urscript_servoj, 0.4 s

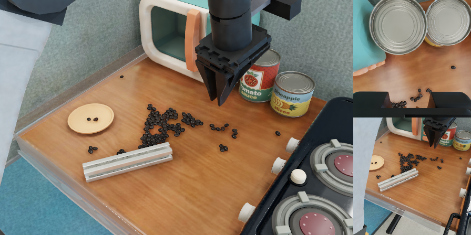R joints -1 123 102 -55 1 9, 432 -4 61, 25 -3 -97, -18 -98 -2, 15. Camera 51 -240 393, 58 49 -65, 64 -77 -1
servoj([-0.0157, 2.1385, 1.7862, -0.9656, 0.0254, 0.1593])
rq_move(203)

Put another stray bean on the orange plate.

servoj([-0.0456, 2.2681, 1.9355, -1.0425, 0.0134, 0.0904])
rq_move(205)
